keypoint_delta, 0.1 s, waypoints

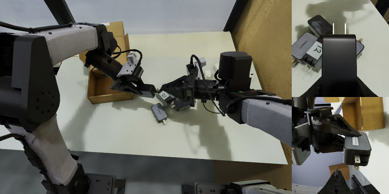R 40 408 250, -93 26 26, 24 96 -12, 0. L -41 458 276, 73 61 -31, -38 -2 -93, 29. Camera 567, -4 88 47, 100 5 0

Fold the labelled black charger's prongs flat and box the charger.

R499500500499498496499499496 L497494499508499513499497492
